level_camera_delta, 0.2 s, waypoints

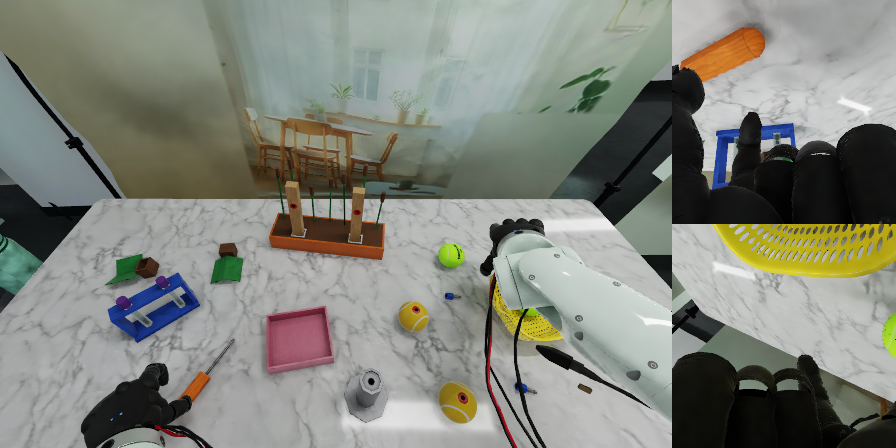R 372 505 360, 8 99 15, -49 17 -85, 81, tips -31 -92 204, -21 -196 195, -10 -130 105, 7 -131 92, 23 -123 99. L -280 552 104, 17 94 31, -88 0 47, 45, tips -34 116 208, -38 177 193, -21 130 100, -12 126 85, 11 123 92. Camera 611, 0 74 68, 100 0 0

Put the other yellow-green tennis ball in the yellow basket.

R479505521493500503502t500500500i500500500 L500500500500500500503t501500500i500500500l500500500
